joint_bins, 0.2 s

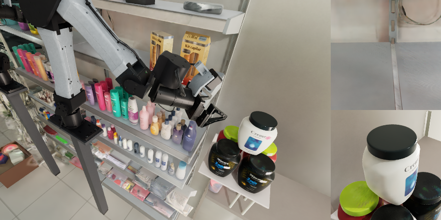R joints -76 95 50 26 -27 -7, 185 -689 330, 64 -71 -29, -75 -66 -3, 98. L joints 37 33 32 -13 37 8, 256 320 427, 98 0 -18, 0 -100 0, 98. Camera -242 -742 600, 71 36 -60, 50 -86 8

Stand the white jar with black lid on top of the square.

128 128 128 129 128 128 254 128 128 128 128 128 128 255
